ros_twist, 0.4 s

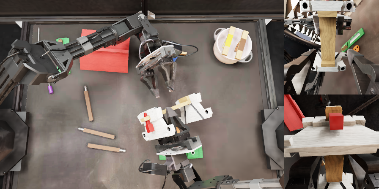R 69 -53 140, 93 35 8, 11 -49 87, 35. L 134 -55 121, -94 -34 -8, -11 50 -86, 57. Camera 4 -1 705, 20 1 -98, -1 -100 -1

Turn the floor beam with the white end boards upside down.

right_twist: {linear: {x: 0.000, y: -0.001, z: -0.002}, angular: {x: 0.00, y: 0.00, z: 0.00}}
right_gripper: {position: 0.000}
left_twist: {linear: {x: -0.005, y: 0.000, z: 0.002}, angular: {x: 0.00, y: 0.00, z: 0.00}}
left_gripper: {position: 0.059}
